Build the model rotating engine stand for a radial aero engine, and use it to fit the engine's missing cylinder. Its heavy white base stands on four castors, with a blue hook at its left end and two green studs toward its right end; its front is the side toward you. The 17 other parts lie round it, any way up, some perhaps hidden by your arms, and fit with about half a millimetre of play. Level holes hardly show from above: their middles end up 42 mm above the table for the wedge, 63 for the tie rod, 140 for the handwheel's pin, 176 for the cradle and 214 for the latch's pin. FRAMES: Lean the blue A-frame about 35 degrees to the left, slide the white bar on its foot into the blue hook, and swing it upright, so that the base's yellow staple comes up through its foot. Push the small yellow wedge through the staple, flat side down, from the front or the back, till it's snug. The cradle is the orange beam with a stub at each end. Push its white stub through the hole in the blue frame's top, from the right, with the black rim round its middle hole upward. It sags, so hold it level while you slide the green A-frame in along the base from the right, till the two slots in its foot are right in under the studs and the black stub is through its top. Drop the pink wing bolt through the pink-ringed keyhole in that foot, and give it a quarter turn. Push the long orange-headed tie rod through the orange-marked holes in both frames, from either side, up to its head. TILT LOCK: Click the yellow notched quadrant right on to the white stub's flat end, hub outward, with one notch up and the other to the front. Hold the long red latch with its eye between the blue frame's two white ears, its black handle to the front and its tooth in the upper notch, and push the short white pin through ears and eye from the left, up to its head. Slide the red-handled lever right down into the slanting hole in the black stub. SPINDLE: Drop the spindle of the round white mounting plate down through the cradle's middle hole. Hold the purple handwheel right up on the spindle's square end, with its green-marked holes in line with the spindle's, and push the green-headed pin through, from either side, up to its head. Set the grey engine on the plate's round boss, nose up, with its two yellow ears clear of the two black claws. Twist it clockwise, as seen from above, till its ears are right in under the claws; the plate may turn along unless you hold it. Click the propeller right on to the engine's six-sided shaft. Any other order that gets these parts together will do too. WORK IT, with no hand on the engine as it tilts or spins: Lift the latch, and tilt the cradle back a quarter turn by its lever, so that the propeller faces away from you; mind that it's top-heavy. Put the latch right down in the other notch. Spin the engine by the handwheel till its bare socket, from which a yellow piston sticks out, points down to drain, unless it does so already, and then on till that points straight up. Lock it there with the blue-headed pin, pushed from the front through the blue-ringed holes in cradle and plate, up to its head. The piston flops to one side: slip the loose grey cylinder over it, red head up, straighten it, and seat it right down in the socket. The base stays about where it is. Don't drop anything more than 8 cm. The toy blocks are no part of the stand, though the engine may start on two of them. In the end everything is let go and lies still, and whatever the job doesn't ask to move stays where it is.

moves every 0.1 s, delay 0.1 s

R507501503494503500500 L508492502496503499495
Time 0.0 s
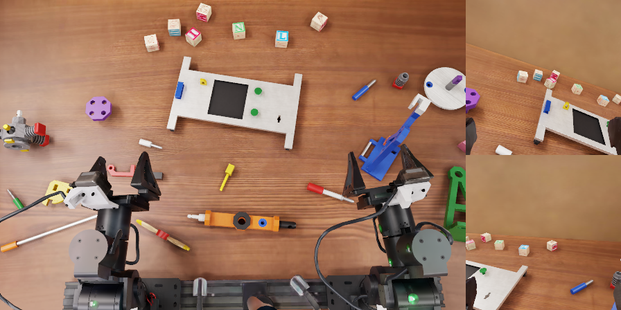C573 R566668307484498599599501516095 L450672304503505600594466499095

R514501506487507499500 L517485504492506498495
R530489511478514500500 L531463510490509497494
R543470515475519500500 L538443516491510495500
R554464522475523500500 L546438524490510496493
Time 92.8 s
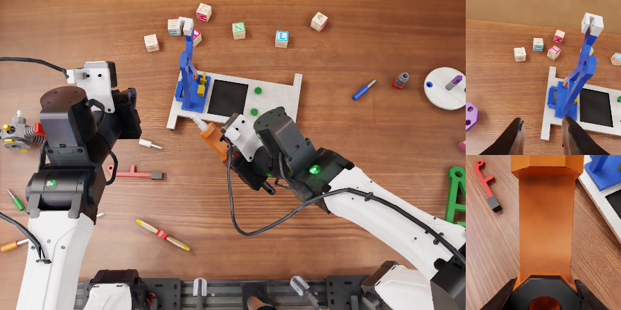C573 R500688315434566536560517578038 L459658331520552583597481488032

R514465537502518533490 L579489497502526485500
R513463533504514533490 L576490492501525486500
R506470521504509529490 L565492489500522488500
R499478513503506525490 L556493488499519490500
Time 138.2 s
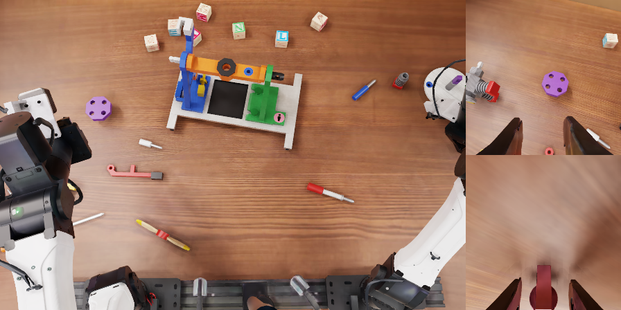C573 R637719324529591469572501569033 L423663316475562575595500532031

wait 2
R500499500500500499467
R500499500500500499467
R500499500500500500489
R500499501500500500493
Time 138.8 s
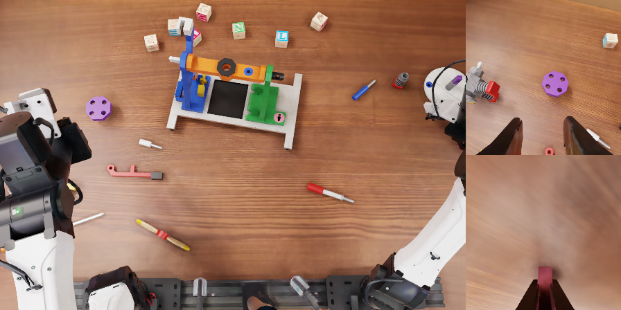C573 R637720324529590469572501569008 L423663316475562575595500532031

R500499501500500500493
R500499501501500500493
R500488501
R499477500500500500493
R500472502
R503467507503500498493
R504472509505500497493
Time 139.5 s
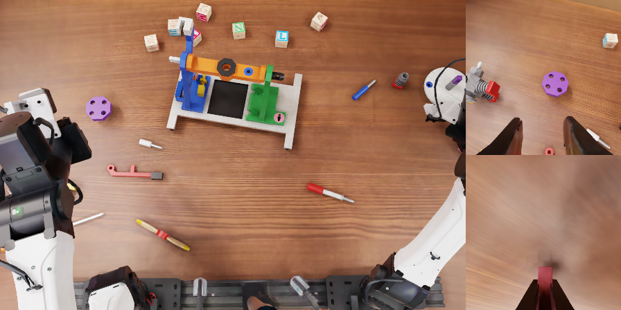C573 R636717322527590465572506569008 L423663316475562575595500532031

R504477509505500497493
R503480508505500497493
R503481508505500497493
R503481508505500497493
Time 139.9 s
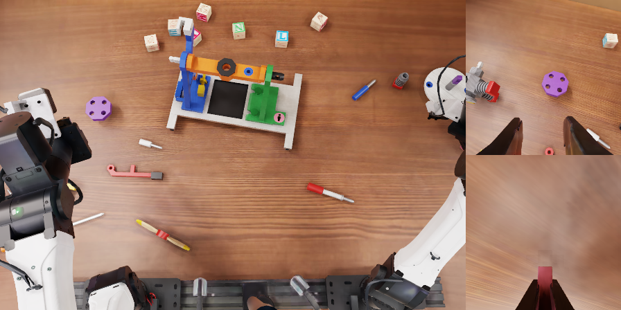C573 R636716322527590465572505569008 L423663316475562575595500532031

R503481508505500497493
R503483507504500498493
R502489505503500498493
R500497502
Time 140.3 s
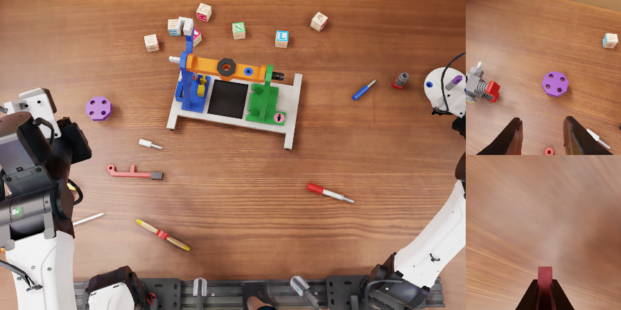C573 R637711324529591469572501569009 L423663316475562575595500532031

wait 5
R500501499
R500501498
R499502499
R499502499
R499501498
R492491502501501498493
R485480507504501496493
R468469518512502490493
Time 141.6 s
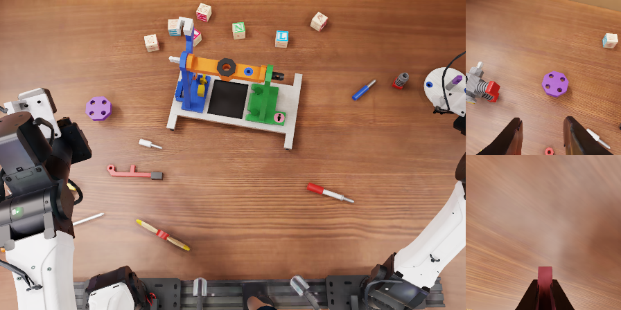C573 R637709324530590470573499569009 L423663316475562575595500532031

R452462527519503485493
R440466532526506483493
R436472531530509484493
R435481526532511488493
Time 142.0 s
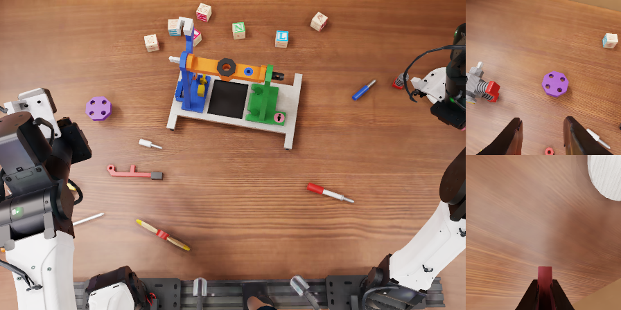C573 R618697334545589494569469565009 L423663316475562575595500532031

R435487523534512491493
R434490520536513496493
R433491518537513499493
R432493514538513504493
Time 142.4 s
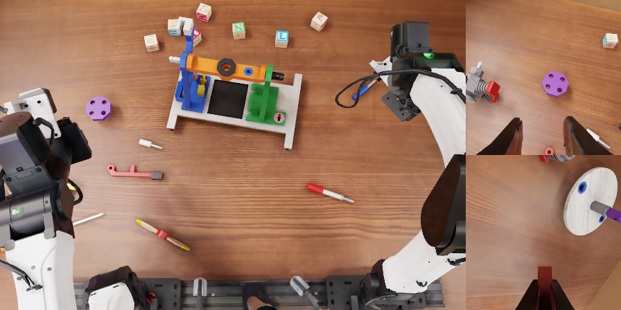C573 R592692344551581530570441539009 L423663316475562575595500532031

R432495512538512508493
R433497507537512513493
R432497504536511517493
R432499500535510521493
